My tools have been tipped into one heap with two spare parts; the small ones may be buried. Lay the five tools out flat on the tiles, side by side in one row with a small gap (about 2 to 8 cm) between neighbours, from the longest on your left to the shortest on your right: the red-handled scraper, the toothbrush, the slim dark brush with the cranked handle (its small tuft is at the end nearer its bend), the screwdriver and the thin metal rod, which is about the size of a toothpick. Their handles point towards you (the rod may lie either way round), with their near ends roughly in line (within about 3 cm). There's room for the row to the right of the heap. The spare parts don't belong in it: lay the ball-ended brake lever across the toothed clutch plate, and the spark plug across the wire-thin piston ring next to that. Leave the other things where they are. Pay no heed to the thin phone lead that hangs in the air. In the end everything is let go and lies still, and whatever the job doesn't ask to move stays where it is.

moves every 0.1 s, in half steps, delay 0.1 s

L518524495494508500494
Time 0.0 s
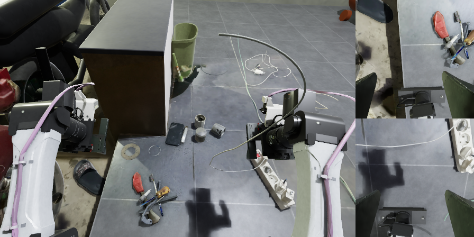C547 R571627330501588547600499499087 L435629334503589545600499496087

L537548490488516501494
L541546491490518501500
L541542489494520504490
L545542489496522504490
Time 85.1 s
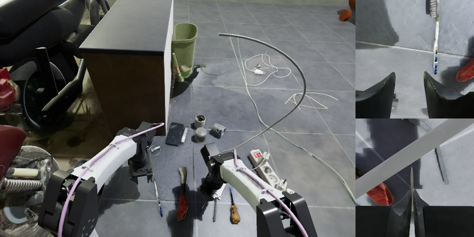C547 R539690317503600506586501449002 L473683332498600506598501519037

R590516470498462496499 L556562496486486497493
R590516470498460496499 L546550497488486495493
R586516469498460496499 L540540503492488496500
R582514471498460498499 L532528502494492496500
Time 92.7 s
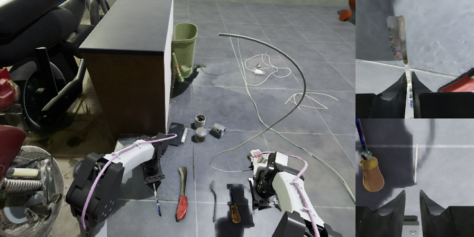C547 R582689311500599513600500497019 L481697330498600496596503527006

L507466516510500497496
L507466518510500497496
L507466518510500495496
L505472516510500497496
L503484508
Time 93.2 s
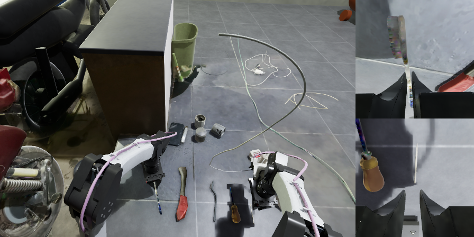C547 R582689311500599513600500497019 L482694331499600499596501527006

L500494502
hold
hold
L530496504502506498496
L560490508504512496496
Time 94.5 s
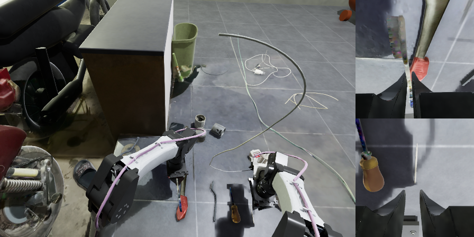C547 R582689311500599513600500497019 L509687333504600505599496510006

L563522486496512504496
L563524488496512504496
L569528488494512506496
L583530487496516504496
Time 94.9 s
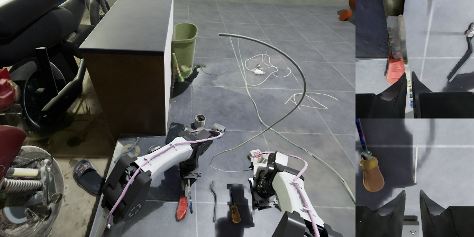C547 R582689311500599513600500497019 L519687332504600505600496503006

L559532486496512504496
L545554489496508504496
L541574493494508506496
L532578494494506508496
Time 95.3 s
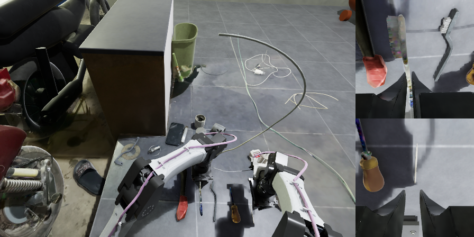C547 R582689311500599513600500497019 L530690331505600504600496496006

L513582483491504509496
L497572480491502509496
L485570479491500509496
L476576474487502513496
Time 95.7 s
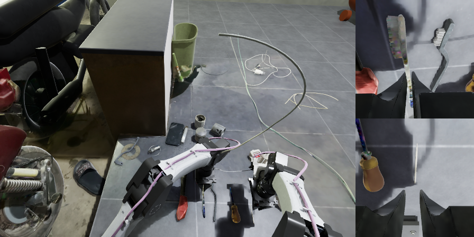C547 R582689311500599513600500497019 L533696330504600503600497494006

L474572472487502515496
L477564477489502513496
L485548491494500508496
L490532503496498504496
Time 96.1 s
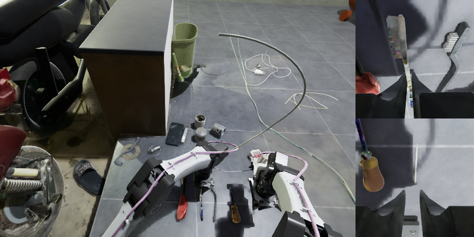C547 R582689311500599513600500497019 L531700329501600502600499494006

L490530503496498504496
L492530498496498504496
L492530498496500504518
L492530498496500506518
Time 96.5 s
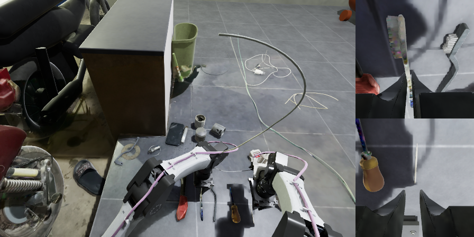C547 R582689311500599513600500497019 L531700329502600502600498494007

L492530498496500506514
L492530498496500506500
L492528498496500504500
L494522498
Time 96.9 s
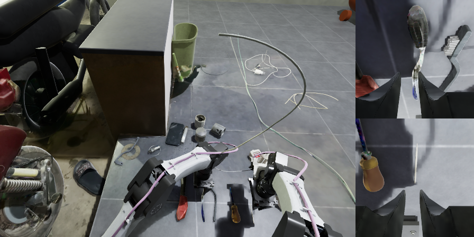C547 R582689311500599513600500497019 L531702329501600501600499494022

L492514498
L490510495
L490510495
L490510495
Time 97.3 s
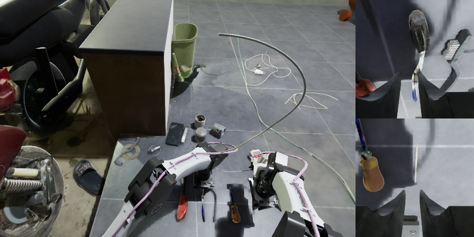C547 R582689311500599513600500497019 L531702329502600501600498494023

L492510496
L492510496
L492510496
L492510496
L500472504502500500500
L509434513506500496500
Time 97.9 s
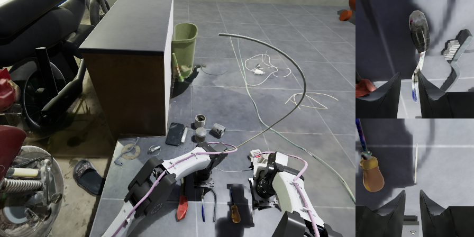C547 R582689311500599513600500497019 L531702329502600500600498495023

L511396513508500495500
L517368519511500491500
L505388508508500497500
L500414504506500498500
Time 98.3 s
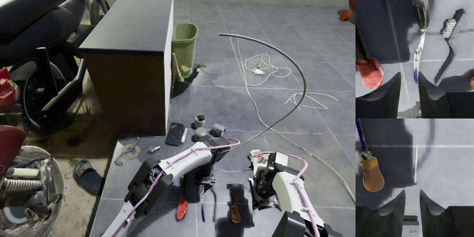C547 R582689311500599513600500497019 L531689328500600498600500495023

L500444502
L503460508506500496500
L507470510508500495500
L505474508508500497500
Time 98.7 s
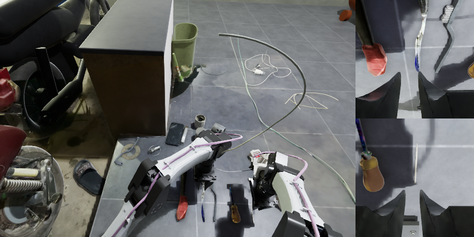C547 R582689311500599513600500497019 L530686328498600497600501495023

L505474508506500496500
L505474508506500496500
L506478506506500496500
L502486504
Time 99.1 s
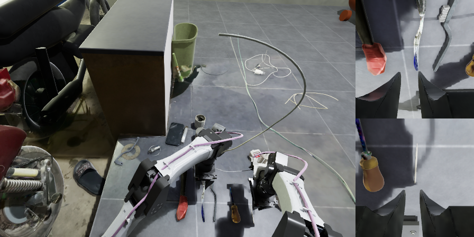C547 R582689311500599513600500497019 L531684328499600499600500495023

L500488502
L502488502
L502488500
L502490500
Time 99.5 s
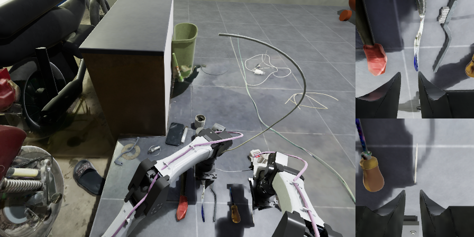C547 R582689311500599513600500497019 L530684329499600499600501495023

L500492498
L500492498
L500492498
hold
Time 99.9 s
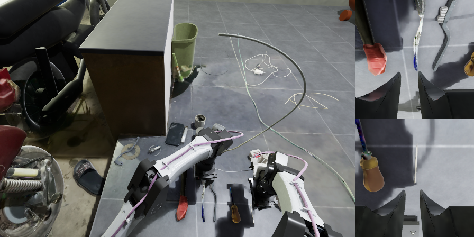C547 R582689311500599513600500497019 L531682329500600500600500495023

hold
L500504498
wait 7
L504510470498502502507
L510518440498504504507
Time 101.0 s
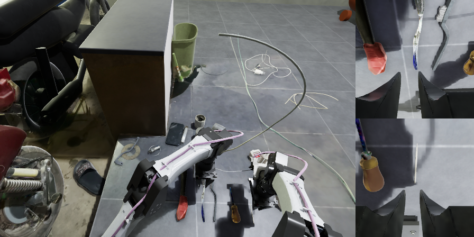C547 R582689311500599513600500497019 L530683328500600500600500495025

L510516438
L513532445
L510552461
L502550472
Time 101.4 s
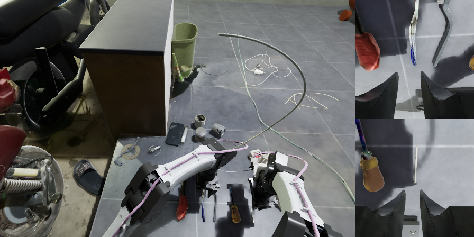C547 R582689311500599513600500497019 L532688320499600500600501493029

L497552480496498504500
L501548488
L499550492
L495550490496500504500
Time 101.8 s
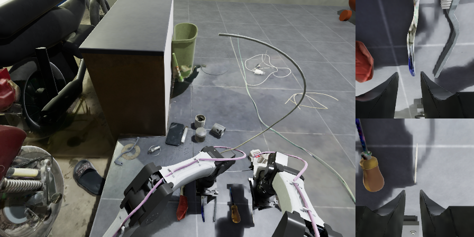C547 R582689311500599513600500497019 L532696318499600500600501494029

L497544490496502506500
L497542490496502506500
L497542490496502506500
L496544494496500506500
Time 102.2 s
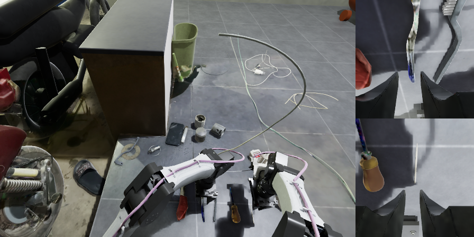C547 R582689311500599513600500497019 L532698318500600500600500494029

L498542500496500504500
L500542502498498504500
L498544504496498504500
L494544504
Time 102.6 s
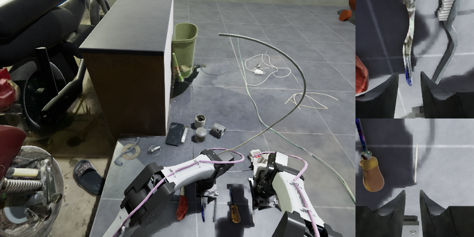C547 R582689311500599513600500497019 L533698319502600501600498494029

L492542498496500506500
L492538496496500506500
L490534495496500506500
L490532495496500506500
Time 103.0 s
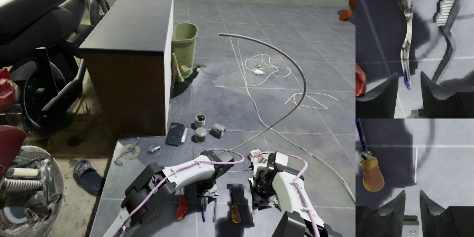C547 R582689311500599513600500497019 L534700319502600502600498494029

L492532496496500506500
L492528496496500506500
L494520498
L498508500
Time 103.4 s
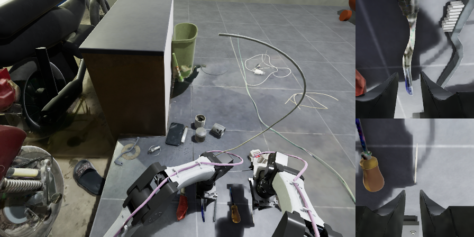C547 R582689311500599513600500497019 L533703319500600500600500494029

hold
hold
hold
L500500502500500500471
L500500502500500500471
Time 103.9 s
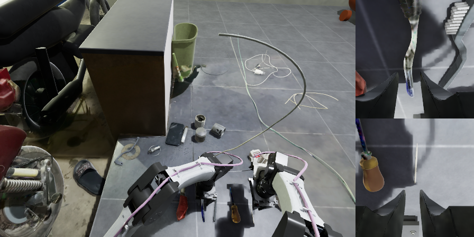C547 R582689311500599513600500497019 L533704319499600500600501494013

L496494502500498500488
L492488501500498500492
L486490501500498500492
L480490501500498500492
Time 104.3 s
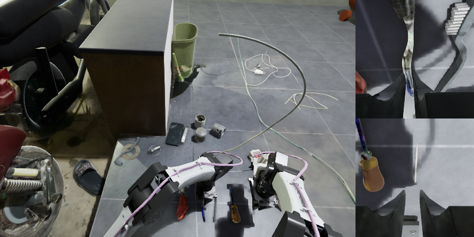C547 R582689311500599513600500497019 L533704319499600500600501494009

L482490501
L480494501
L480498501
L478500501500498500492
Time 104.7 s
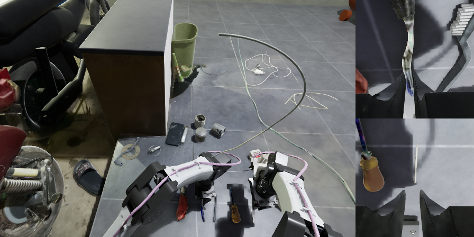C547 R582689311500599513600500497019 L532704319501600499600499495009

L480500501
L480500501
L482500501
L482498501
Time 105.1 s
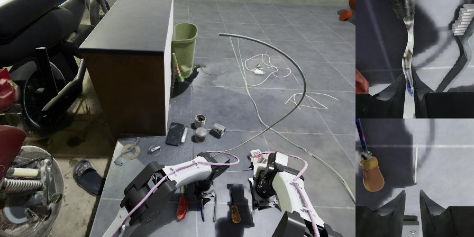C547 R582689311500599513600500497019 L531704319502600499600498496009

L482500501
L482500501
L484498501
L486498501
L486500501
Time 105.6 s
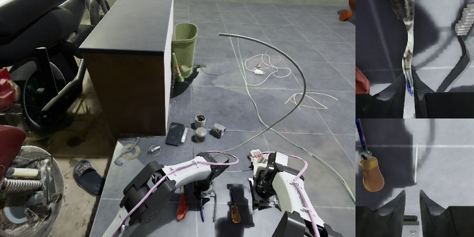C547 R582689311500599513600500497019 L531704319502600498600498496009

L486500501
L506492502504502502492
L526486504506504498492
L516492503506502500520
L500498504504500504520
L505462508504500498516
L519424513506500492500
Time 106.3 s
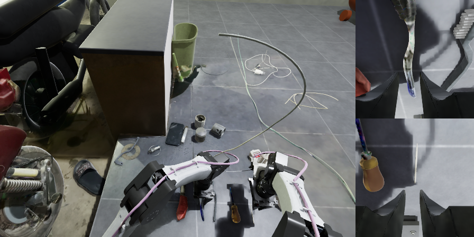C547 R582689311500599513600500497019 L530704319500600499600500496028

L527386512509500491500
L529360514511500487500
L516380505507502490500
L506404498504502494500
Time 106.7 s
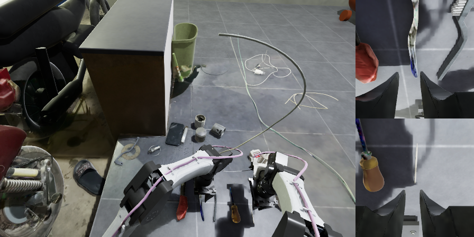C547 R582689311500599513600500497019 L530691319498600498600502496028

L506434496504502494500
L512452501506500492500
L516458503509500491500
L516458503509500491500
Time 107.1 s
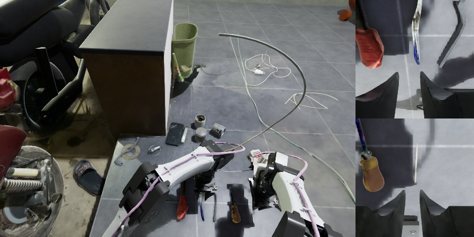C547 R582689311500599513600500497019 L529688319496600497600504496028

L516458503509502491500
L516458503509502491500
L512462505507500490500
L508472502504500494500
L504488500
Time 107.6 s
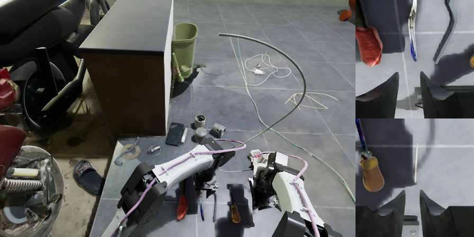C547 R582689311500599513600500497019 L530683320500600500600500496028

hold
L500504498
L500504498
L500504498
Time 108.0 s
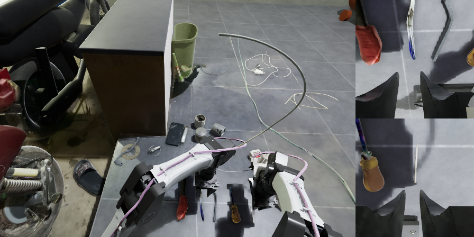C547 R582689311500599513600500497019 L531682320500600500600500496028

L500504498
L500504498
L500504498
L500504498
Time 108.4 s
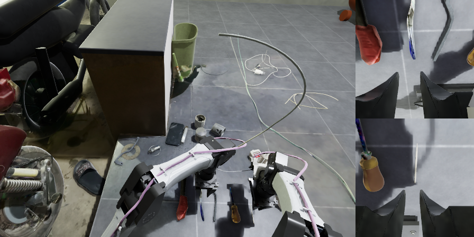C547 R582689311500599513600500497019 L531682320500600500600500497028

hold
L500504498
hold
hold
